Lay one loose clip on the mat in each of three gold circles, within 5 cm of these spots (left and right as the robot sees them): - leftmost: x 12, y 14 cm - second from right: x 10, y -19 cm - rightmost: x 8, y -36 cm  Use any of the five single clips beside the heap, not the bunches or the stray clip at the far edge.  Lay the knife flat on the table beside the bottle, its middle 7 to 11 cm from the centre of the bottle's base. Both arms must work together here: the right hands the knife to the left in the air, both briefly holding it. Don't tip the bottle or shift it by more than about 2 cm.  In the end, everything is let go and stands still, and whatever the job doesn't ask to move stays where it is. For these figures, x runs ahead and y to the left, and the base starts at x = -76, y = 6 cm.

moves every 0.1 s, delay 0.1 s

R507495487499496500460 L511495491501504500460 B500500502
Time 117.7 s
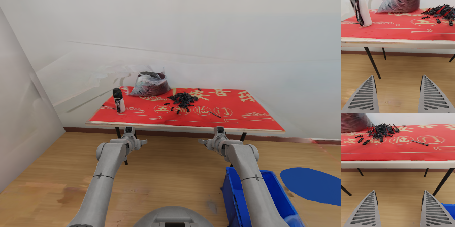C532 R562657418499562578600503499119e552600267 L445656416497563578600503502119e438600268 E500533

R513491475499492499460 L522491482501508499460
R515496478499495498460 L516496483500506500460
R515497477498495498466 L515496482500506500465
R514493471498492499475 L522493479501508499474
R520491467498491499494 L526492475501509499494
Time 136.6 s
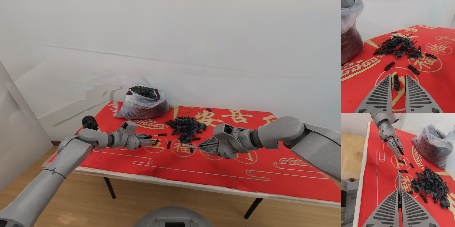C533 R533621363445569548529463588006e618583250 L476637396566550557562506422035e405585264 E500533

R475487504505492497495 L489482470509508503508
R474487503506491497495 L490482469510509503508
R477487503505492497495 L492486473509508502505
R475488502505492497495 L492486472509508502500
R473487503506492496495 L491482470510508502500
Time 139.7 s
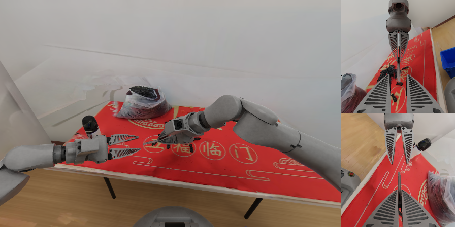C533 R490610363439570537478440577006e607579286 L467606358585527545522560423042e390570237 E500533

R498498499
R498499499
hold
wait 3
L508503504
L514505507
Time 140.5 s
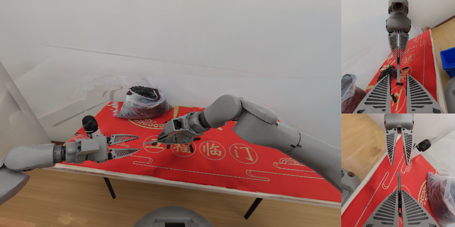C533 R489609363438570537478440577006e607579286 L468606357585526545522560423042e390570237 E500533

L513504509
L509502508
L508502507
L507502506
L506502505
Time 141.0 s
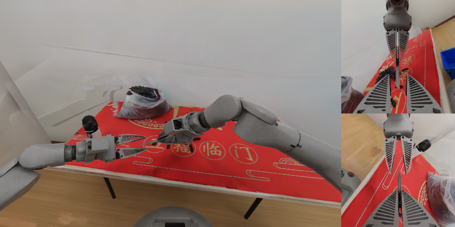C533 R489609363438570537478440577006e607579286 L474608360585527545522560423042e390572240 E500533

L505502504
L504501504
L504501504
L504502504
L504502504
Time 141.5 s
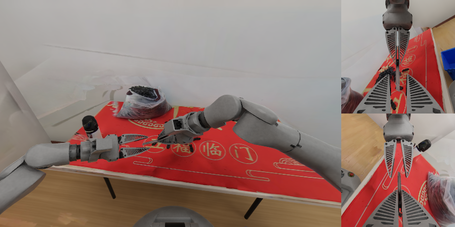C533 R489609363438570537478440577006e607579286 L477609361585527545522560423042e391573242 E500533

L502501503
L500500503
L500500502
hold
L500501501500500500460
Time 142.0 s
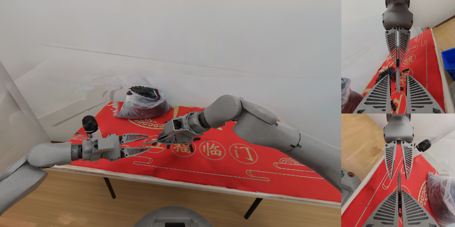C533 R489609363438570537478440577006e607579286 L477609362585527545522560423042e391573242 E500533

L500501501500500501460
L499501501500500501479
L499501501500500500492
L499501500500500500492
L499501500500500500492
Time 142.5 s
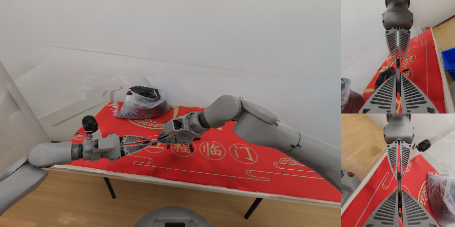C533 R489609363438570537478440577006e607579286 L477609362585527545522560423009e391573242 E500533

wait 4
R501500500500500500537
R501500500500500500537
R501500500500500500527
R501500501500500500507
hold
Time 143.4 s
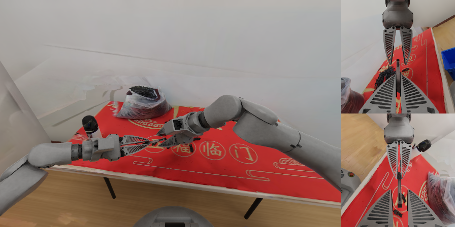C533 R489609363438570537478440577040e607579286 L477609362585527545522560423009e392573242 E500533

hold
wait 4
R505494497
R510489494
R517486492498501500500 L493502502497495499492
R523486493496503501500 L485505505495490497492
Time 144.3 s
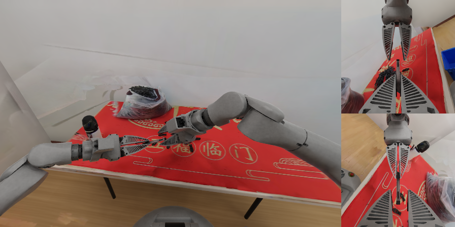C533 R492606362438569536478440577041e609578286 L477609363585527546522560423009e392573241 E500533

R522496502494504503500 L478509506493486495492
R519508508491505504500 L474511506492484495492
R514515513490505505500e504499496 L473512505491483495492
R510517516491505505500e501500498 L473513504490483494492
R510517518492505505500 L473513505490483494492
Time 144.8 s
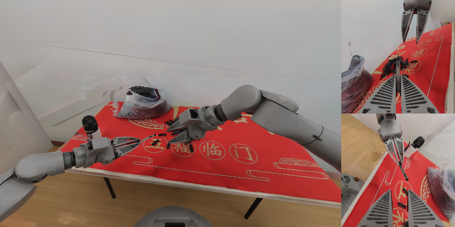C533 R500606365435569532488450586041e612576283 L464613367573528563546549426009e393573230 E500533

R508516517491505505500 L473513506491482494492
R507516517491505505528 L473512505491482495492
R506515517491505505528 L473512505491483495492
R506516517491505506517 L472511506491483494492
R506515517491505506500 L472511506492483494492
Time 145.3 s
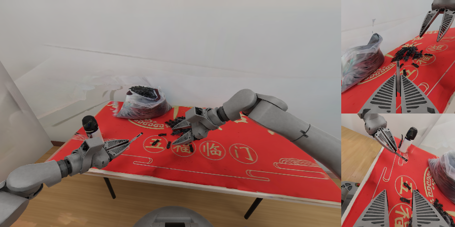C533 R505614373432568527500463593066e610578284 L450618370553532578571533438009e397574220 E500533

R506516517491505505500 L472511506492483495492
R506515517491505505500 L472511506491482495492
R505514517491504506500 L472510507491482495492
R505515517491504506500 L472509507492483495492
R505516517491505505500 L471508508492483495492
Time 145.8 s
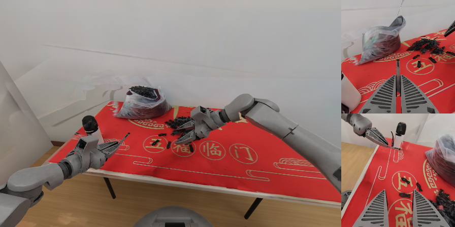C533 R509622382428566523512479597068e605580286 L435624373531541586590517459009e401578216 E500533

R504516517491505505500e491497513 L471508508492483495492
R502517517491504505500e490497514 L472507508492483495492e518522512
R504516521492504505500 L472507509493482495492e520525517
R498516515494503504500 L475509511494484495492
R493515509496502503500 L482512511494488495492
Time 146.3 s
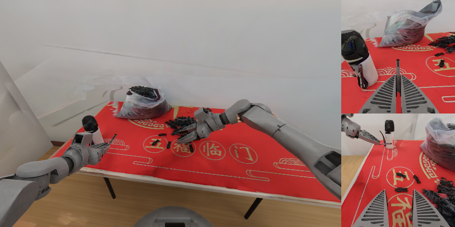C533 R512632390424562519521496598068e599580292 L420629376509552585599506487009e408587221 E500533

R492512506498501502500 L485512510495490496492
R493509504 L491511509498494498492
R494507502 L497511508
R495506501e501497503 L497510507
R496505501e502496503 L497508506500499500492
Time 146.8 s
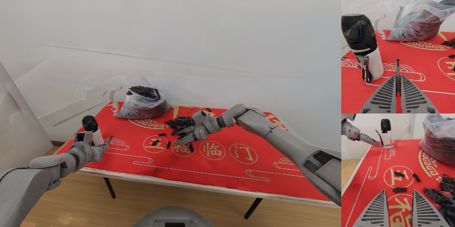C533 R509637392423561518522500597068e594582294 L416635380502556583600501498009e413592228 E500533

R499501503 L498506505
R499502502 L498504504
R498503501 L497504503
R496502501 L497504503500499500492
R496502501 L498504504
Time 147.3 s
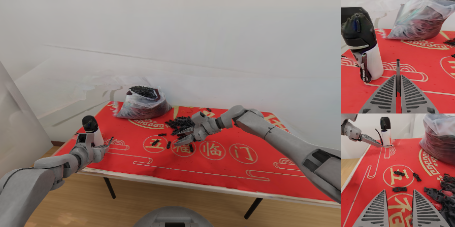C533 R509638393423561518523500597068e595581294 L415638382501556583600500498009e413592229 E500533

R497503500 L498504504
R498502500 L498502502
R498502500 L498500501
R498502500
hold
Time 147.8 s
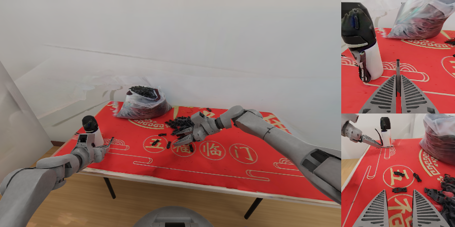C533 R508639393423561518523500597068e594581295 L415640382501556583600500499009e413593230 E500533

hold
hold
hold
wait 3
R493507502 L500505501
R487513504 L500510502
